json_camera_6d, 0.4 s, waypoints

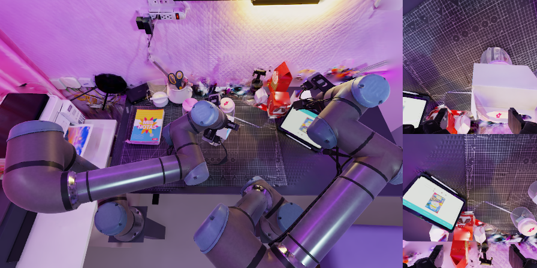R 405 -102 790, 4 -1 100, -100 -1 4, 87. L 101 -49 914, 31 4 95, -88 -38 30, 80. Camera 1090, -2 -48 -88
{"right": {"position": [0.405, -0.102, 0.790], "rotation": [-0.012, 1.000, 0.008, -0.999, -0.012, 0.043], "gripper": 0.087}, "left": {"position": [0.101, -0.049, 0.914], "rotation": [-0.369, 0.926, 0.080, -0.876, -0.375, 0.303], "gripper": 0.080}}

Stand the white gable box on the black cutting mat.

{"right": {"position": [0.405, -0.102, 0.790], "rotation": [-0.012, 1.000, 0.008, -0.999, -0.012, 0.044], "gripper": 0.087}, "left": {"position": [0.127, -0.047, 0.983], "rotation": [-0.385, 0.920, 0.076, -0.866, -0.389, 0.314], "gripper": 0.020}}
